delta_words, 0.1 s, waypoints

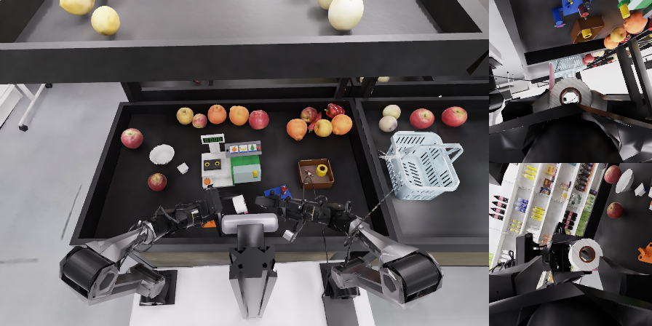R 37 774 356, -95 15 28, 23 92 30, 71. L -41 814 365, 87 32 37, -29 -27 92, 54. Camera 1084, -2 84 54, 100 2 0

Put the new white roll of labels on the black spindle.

R right 0 tipaway 0 open 1 L right 14 up 28 away 1 tipnear 1 cw 2 tipright 8 close 41
